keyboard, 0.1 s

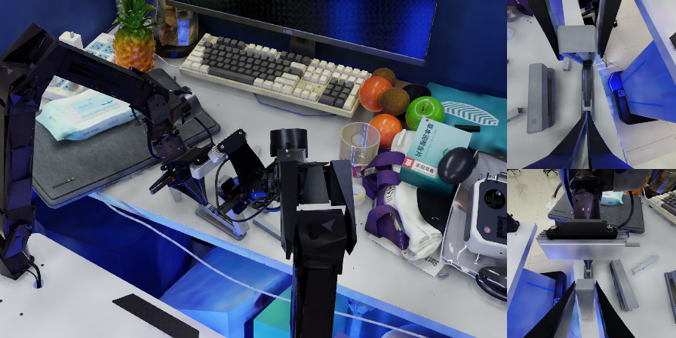R -55 916 923, -64 56 52, 64 1 77, 23. L -100 985 959, 50 76 -42, -65 0 -76, 0. Camera 1024, 0 69 73, 100 0 0

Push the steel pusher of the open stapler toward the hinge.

R> d9 r1 s7 x4
